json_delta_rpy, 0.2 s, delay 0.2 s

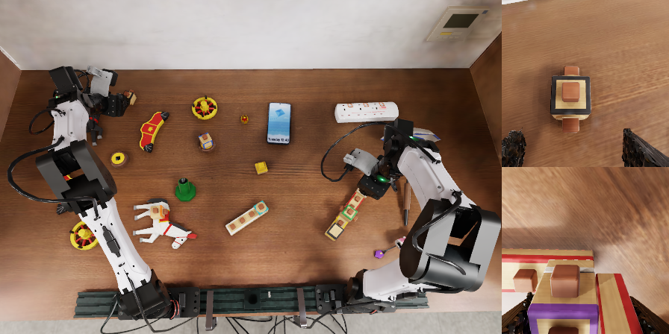R 292 -324 60, 4 -3 -100, 76 -65 5, 47. L 596 427 61, 65 -24 -72, -30 -95 4, 62. Camera 14 29 860, 39 -2 -92, -2 -100 1

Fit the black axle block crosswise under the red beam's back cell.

{"right": {"grip": 0.01}, "left": {"position": {"x": 3.5, "y": -0.3, "z": -4.0}, "grip": 0.65}}
